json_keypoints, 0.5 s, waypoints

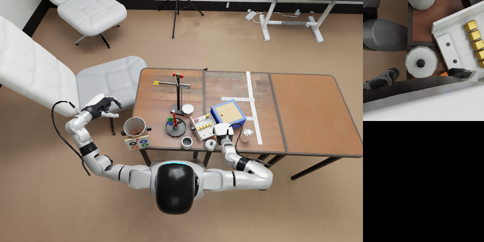R 275 -192 60, -2 28 -96, 100 2 -2, 81, tips -20 86 175, -20 183 178, -20 111 95, -39 113 88, -57 125 83. L 319 288 264, 4 -77 -64, 100 2 4, 27, tips 5 115 170, 5 154 172, 13 112 98, 34 115 95, 53 125 92. Camera -173 -20 1067, 49 1 -87, 4 -100 0
{"right": {"points": [277.9, -225.1, 175.1, 224.7, -192.8, 60.8, 325.6, -190.5, 59.0], "thumb": [-20.4, 86.3, 174.6], "index": [-19.8, 182.9, 178.1], "middle": [-19.9, 111.3, 94.5], "ring": [-39.5, 113.5, 88.4], "little": [-57.4, 124.9, 83.4]}, "left": {"points": [313.6, 380.5, 339.8, 342.1, 288.5, 264.5, 295.7, 287.5, 262.6], "thumb": [5.2, 115.1, 169.8], "index": [5.1, 154.2, 172.0], "middle": [13.4, 112.2, 97.6], "ring": [33.7, 114.5, 94.8], "little": [53.0, 124.6, 92.0]}}

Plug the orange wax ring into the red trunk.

{"right": {"points": [283.4, -233.0, 167.7, 228.3, -202.4, 52.0, 337.2, -199.7, 52.1], "thumb": [-20.4, 86.7, 174.6], "index": [-19.8, 182.4, 178.1], "little": [-57.4, 125.0, 83.3]}, "left": {"points": [313.5, 380.4, 340.0, 344.0, 288.4, 264.7, 293.7, 287.3, 262.6], "thumb": [5.2, 116.0, 169.4], "index": [5.1, 153.5, 171.8]}}
